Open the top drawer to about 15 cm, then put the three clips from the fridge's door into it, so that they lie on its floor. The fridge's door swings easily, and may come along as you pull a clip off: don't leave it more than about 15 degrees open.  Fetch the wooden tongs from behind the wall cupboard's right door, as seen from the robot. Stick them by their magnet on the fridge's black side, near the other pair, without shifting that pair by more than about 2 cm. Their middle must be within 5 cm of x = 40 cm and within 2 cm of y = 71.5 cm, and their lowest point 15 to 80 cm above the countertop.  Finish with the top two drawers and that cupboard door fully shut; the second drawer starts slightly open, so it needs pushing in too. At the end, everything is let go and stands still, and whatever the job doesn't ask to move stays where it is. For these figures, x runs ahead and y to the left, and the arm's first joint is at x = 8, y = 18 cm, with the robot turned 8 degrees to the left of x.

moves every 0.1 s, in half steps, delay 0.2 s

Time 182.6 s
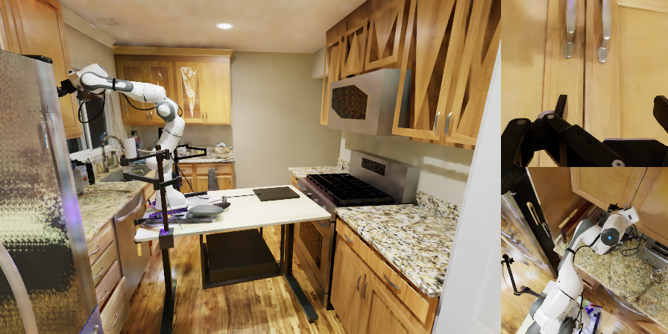C513 R216481584418550472533500405081e378494615

hold
hold
hold
hold
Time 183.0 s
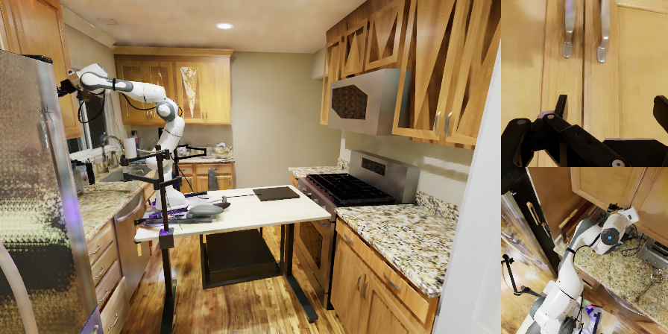C513 R216481584418550472533500406081e378494615

hold
hold
hold
hold
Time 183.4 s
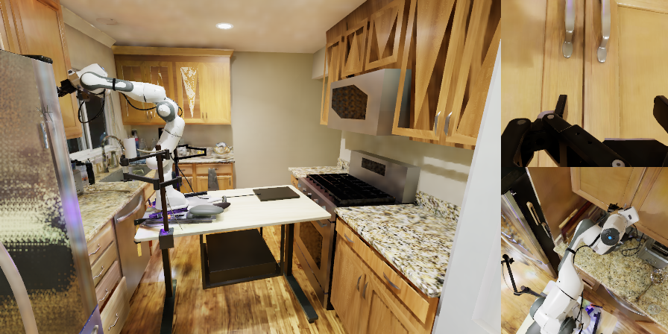C513 R216481584418550472533500406081e378494615

hold
hold
hold
hold
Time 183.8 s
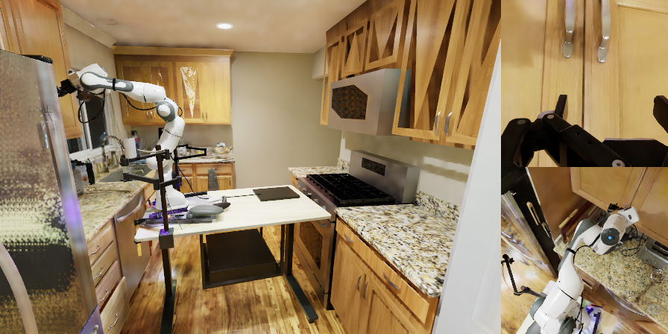C513 R216481584418550472533500406081e378494615

done
